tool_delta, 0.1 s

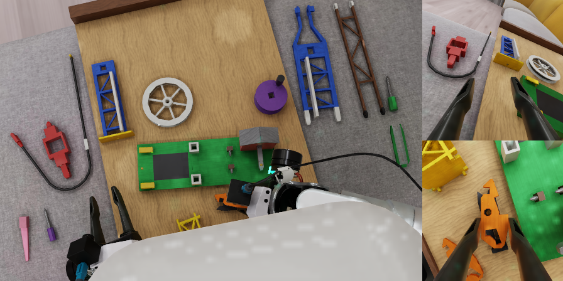R 55 734 51, -49 86 11, 21 0 98, 28. L -171 728 52, -28 22 93, 86 -37 35, 38. Camera 781, 0 98 20, 100 0 0

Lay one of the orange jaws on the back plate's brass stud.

R500501501500500499472
